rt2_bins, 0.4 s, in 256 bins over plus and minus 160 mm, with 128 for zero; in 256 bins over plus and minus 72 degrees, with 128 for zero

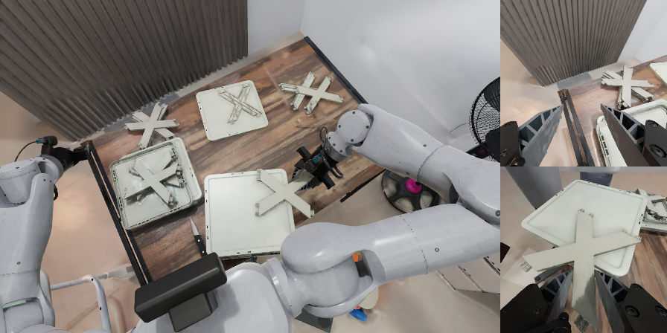R 203 -312 185, -9 62 -78, 99 14 0, 31. L 608 262 175, 68 -19 -71, -27 -96 0, 57. Camera 45 -84 935, 34 -16 -93, -43 -90 0

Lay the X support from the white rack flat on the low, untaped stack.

0 129 129 146 128 128 128 255 128 128 128 128 128 128 78
